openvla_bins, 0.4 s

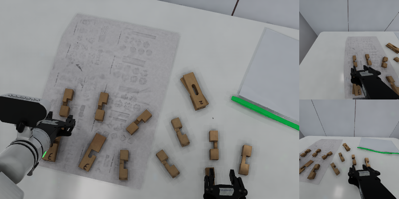R 163 172 878, 3 -53 85, 100 5 0, 40. L -208 44 899, 9 -27 96, 98 17 -4, 41. Camera 949, 0 -29 -96

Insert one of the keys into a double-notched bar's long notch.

142 124 127 75 125 140 163 163 128 129 110 124 130 165
